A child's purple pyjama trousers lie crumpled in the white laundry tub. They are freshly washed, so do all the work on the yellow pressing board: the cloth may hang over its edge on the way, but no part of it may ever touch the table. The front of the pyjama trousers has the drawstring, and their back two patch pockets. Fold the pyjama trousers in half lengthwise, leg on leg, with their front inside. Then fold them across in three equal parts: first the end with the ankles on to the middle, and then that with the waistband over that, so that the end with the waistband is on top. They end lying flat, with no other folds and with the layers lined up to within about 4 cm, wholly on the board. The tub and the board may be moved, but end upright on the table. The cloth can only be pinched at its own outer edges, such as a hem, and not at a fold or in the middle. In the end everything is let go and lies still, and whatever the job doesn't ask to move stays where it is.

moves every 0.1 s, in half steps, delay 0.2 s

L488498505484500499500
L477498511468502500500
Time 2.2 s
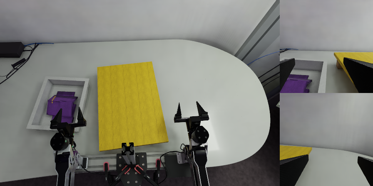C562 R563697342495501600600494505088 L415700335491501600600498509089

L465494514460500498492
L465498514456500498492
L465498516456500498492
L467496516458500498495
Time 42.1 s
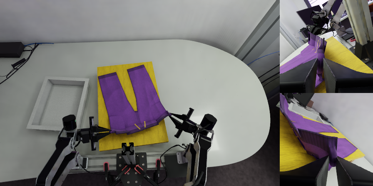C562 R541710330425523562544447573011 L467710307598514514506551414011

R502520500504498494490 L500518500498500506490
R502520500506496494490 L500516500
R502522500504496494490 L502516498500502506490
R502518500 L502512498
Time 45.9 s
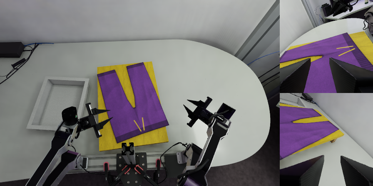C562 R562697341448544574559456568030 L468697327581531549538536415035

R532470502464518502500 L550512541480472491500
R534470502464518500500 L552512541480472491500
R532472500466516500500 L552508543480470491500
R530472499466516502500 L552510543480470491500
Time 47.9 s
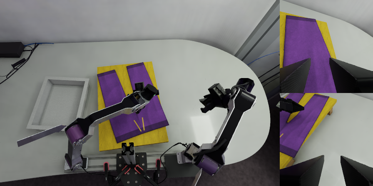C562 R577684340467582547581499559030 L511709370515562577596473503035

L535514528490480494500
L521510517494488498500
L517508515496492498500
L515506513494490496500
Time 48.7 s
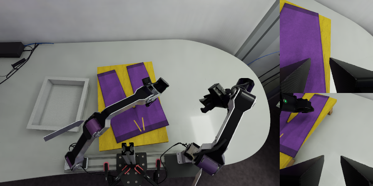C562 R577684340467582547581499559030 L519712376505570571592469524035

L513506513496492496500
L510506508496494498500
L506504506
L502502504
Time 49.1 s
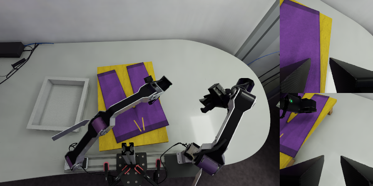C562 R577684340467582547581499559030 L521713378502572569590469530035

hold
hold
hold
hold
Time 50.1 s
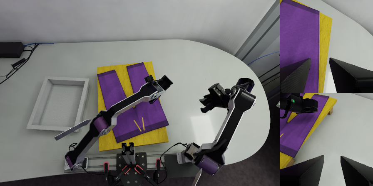C562 R577684340467582547581499559030 L521714379502572569590468531035

L502530510
L504522508
L502520510
L502522510
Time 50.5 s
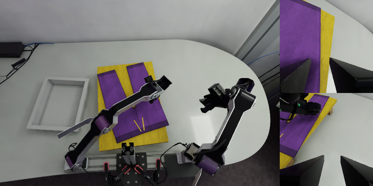C562 R577684340467582547581499559030 L521719382501572569589468532035

L502522510
L502520508500502500487
L502518504500502500487
L500518500498500500486
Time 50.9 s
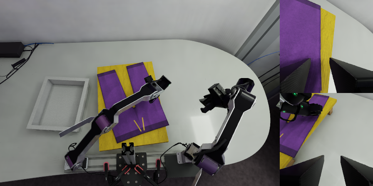C562 R577684340467582547581499559030 L522722384502572570589467531033

L502516496498502502492
L502516496498502502479
L500514496498502502483
L500512496498502502490
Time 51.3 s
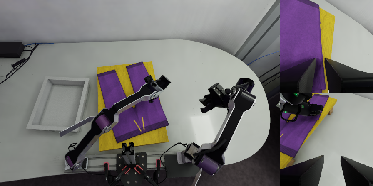C562 R577684340467582547581499559030 L522722385502571570589466531014

L500512496498502502490
L500512496498502502490
L500510496
L500510496
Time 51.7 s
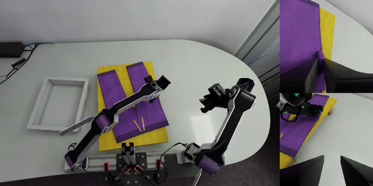C562 R577684340467582547581499559030 L522722385502571571589466531011

L500510496
L498508496
L500500500500500500490
hold
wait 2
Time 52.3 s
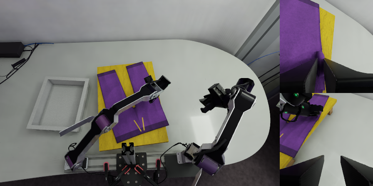C562 R577684340467582547581499559030 L522722385503571571589466531011

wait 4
L488456495505500488490
L476412493507500476490
L461378488512500469490
L450352492518496461490
L435356485520496459490
L423370478520496459490
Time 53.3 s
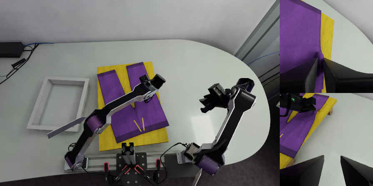C562 R577684340467582547581499559030 L517713382512569571585456529011

L421402476516496467490
L425420476515496471490
L429430476513498473490
L451450486511498481490
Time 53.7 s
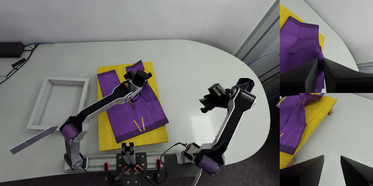C562 R577684340467582547581499559030 L505695379526559577572436525011

L449452485511496481490
L441458481513498477490
L423458476513496475490
L445460485511496481490
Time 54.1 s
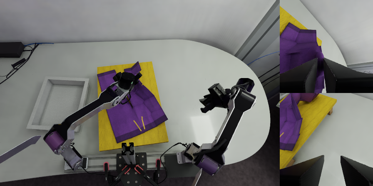C562 R577684340467582547581499559030 L495690375533552579564426522011

L445468485509496486490
L437476483509498488490
L419478478510496491490
L445474485510496493490
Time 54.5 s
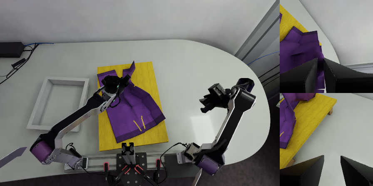C562 R577684340467582547581499559030 L484688372537547580556420521011

L449484485508496494490
L441494483506498496490
L423502482506496496490
L449492487508498496490
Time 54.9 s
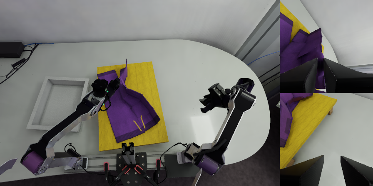C562 R577684340467582547581499559030 L473689368538545581554418521011

L455502488508498498490
L451516486508498498490
L437528483506496498490
L457514488506496498490
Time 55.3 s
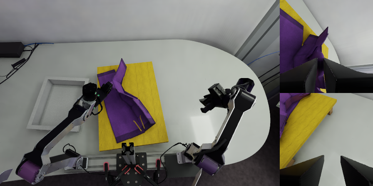C562 R577684340467582547581499559030 L464694365538545581553418520011

L464518490506496498490
L466532490508498498490
L458544490508498498490
L470532493
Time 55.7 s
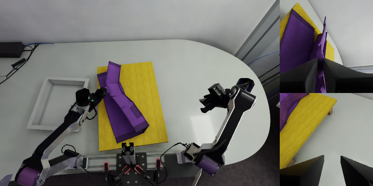C562 R577684340467582547581499559030 L456701363538544581553418520011

L482524497504496500514
L492524502506498500510
L494512504506498498523
L494504502502498500516
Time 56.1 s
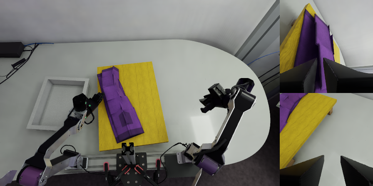C562 R577684340467582547581499559030 L451710361538544582553417520017

L496488506506498500509
L498482506506498498500
L498482506506498498500
L498482506506498498500
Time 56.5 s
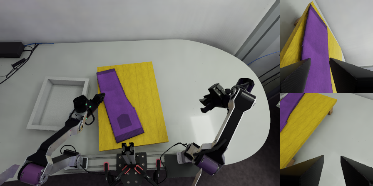C562 R577684340467582547581499559030 L451713360538545581553418521036

L498486504
L498490504
L492486494
L489482483
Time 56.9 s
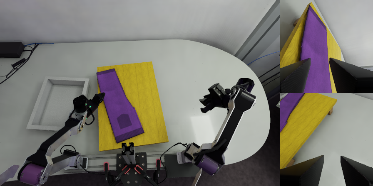C562 R577684340467582547581499559030 L451712361538544582553417520036

L482468467
L476458457
L456442456
L444434459
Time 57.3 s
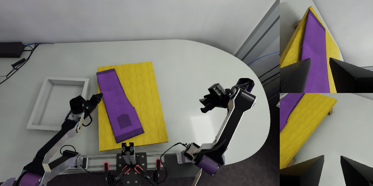C562 R577684340467582547581499559030 L448708357537544582552417520036

L426422464506498500500
L417414468506498500500
L443440481506496500500
L476472495504496500500
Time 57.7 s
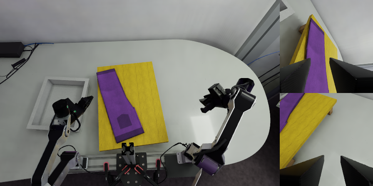C562 R577684340467582547581499559030 L437698348539544581553418520036

L500494498
hold
hold
hold
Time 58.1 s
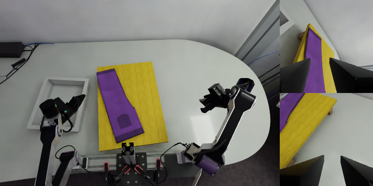C562 R577684340467582547581499559030 L431692347537542583553417518036

L505506518504512508500
L510510539509526518500
L510518551509530520500
L509518553509528520500
L509518553507528520500
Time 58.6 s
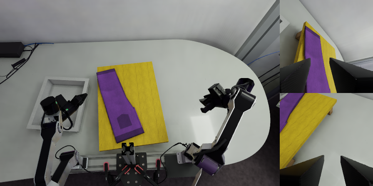C562 R577684340467582547581499559030 L433693351543542580562422507036

L509516553507530520500
L509514555509530520500
L509514555509530522500
L511516555509530522500
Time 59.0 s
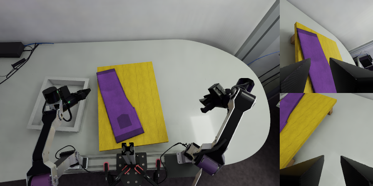C562 R577684340467582547581499559030 L435696360552544573573433487036

L513516553509532520500
L514518551507532520500
L511518553507530520500
L513518553509530520500
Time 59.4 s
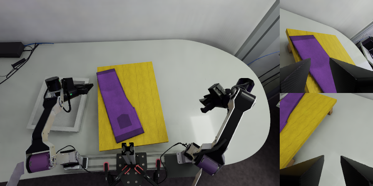C562 R577684340467582547581499559030 L437698369560547565578449465036

L513518553509532520500
L513520553507532520500
L513518555509530522500
L513520553509530522500
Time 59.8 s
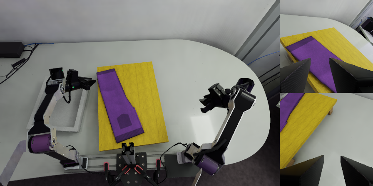C562 R577684340467582547581499559030 L439701378565553555575465444036

L514522551509530522500
L511524553509530522500
L513526553509530522500
L511528553509530522500
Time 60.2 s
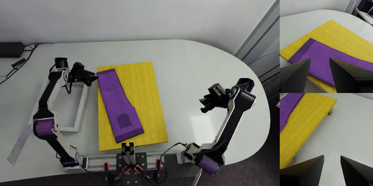C562 R577684340467582547581499559030 L441704387567559544565481426036

L512528551509530522500
L510528547509528520500
L510524541507524518500
L508522532505518514500
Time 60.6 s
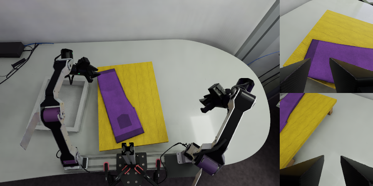C562 R577684340467582547581499559030 L442708396566567535549497413036

L507514522504510508500
L505512516504508508500
L505510514504510508500
L507510516502512508500
